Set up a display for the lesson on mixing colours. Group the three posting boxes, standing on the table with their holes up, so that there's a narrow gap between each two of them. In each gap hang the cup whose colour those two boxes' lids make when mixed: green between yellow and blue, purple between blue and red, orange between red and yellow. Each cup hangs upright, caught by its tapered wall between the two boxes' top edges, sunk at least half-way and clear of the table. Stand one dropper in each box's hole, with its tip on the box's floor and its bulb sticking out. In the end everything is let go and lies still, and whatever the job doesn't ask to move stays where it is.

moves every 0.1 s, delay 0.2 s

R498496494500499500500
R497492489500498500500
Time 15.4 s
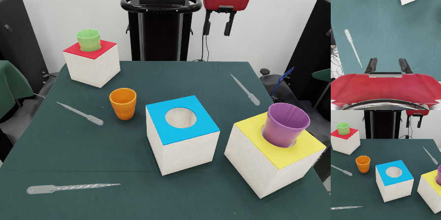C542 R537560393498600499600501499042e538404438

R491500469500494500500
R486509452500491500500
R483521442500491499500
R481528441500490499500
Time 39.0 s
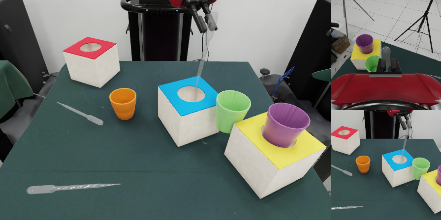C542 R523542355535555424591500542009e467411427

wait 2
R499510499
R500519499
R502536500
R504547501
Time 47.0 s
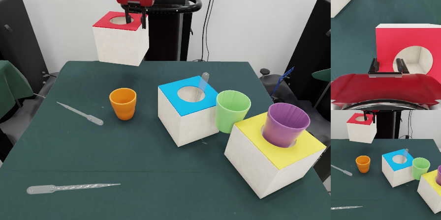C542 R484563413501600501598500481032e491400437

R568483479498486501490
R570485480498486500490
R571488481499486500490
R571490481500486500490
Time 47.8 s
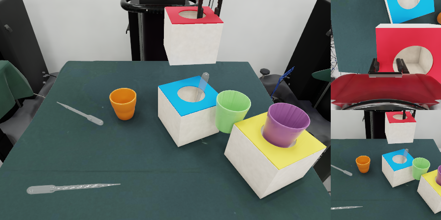C542 R534553398500600500599500514032e528398444

R569517485500486499490
R566525487500487500490
R556540491501489500490
R547551493501491500490
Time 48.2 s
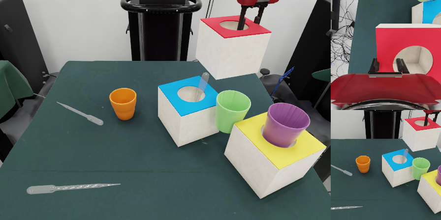C542 R559557390500600499595500532032e540405438

R527559499501495500490
R513562502
R502548504
R500533503
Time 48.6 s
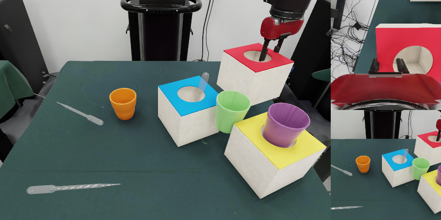C542 R574577387501600499591500541032e551420427

R501514501
R501504500
hold
hold
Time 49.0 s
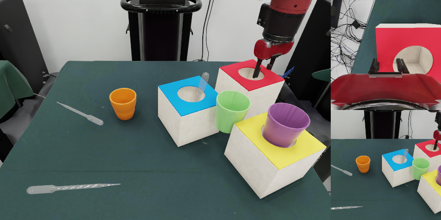C542 R574588388500600500591500541032e553429421

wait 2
R501503499
R501507498
R501509499
R500508500
R500505500
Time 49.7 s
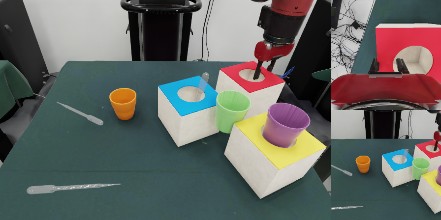C542 R575590387500600500591500541032e554431421

hold
hold
hold
hold
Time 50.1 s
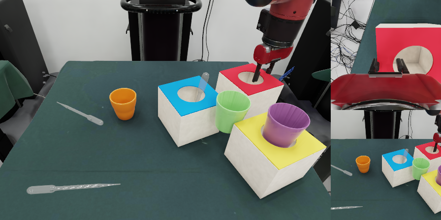C542 R575591387500600500591500541032e554432420

R500500499500501500514
R500500500500501500512
R500500500500500500509
hold
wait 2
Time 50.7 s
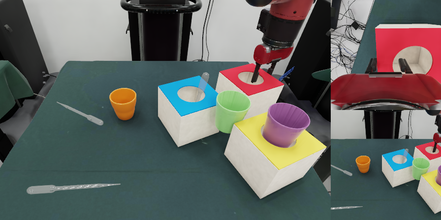C542 R575591387500600500591500540041e554432420

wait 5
R500491500
R500483500
R500469497
R500459495
R498459472498500502487
R497465452497500504487
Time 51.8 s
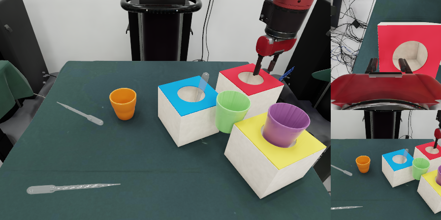C542 R575583388500600501591500541041e553427423

R498473435495501505493
R498479430496500505500
R498487429496499506500
R496492428496500506500
